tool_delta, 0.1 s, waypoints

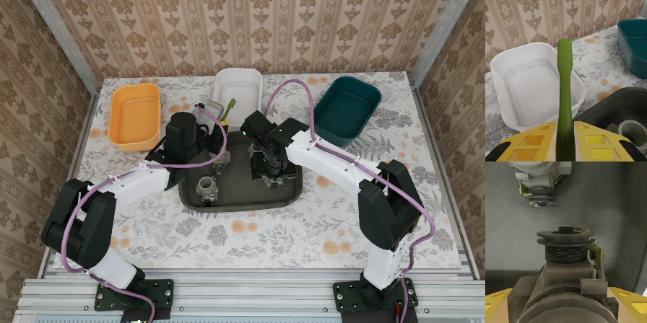R 40 836 448, -6 98 21, 100 4 8, 59. L -94 776 575, 50 36 79, 84 1 -54, 12. Camera 956, -4 86 50, 100 5 0

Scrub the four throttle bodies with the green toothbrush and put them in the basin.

R506507500495505501459 L500500501499500501488
